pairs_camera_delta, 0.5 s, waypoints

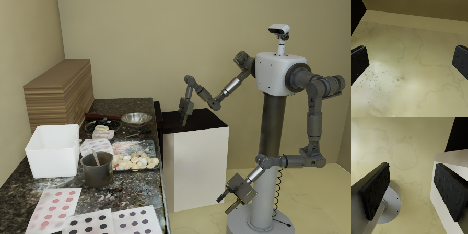R 53 42 2164, -19 94 28, -32 -33 89, 48. L 250 461 1518, -71 70 0, -30 -31 90, 94. Base. Camera 872, 0 -94 -34

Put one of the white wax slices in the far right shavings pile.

R: grip=-1 | L: position x=+0 y=+0 z=+0 rotation rx=+0.0 ry=+0.0 rz=+0.1 | base forward=+24 left=-7 turn_left=+2.2
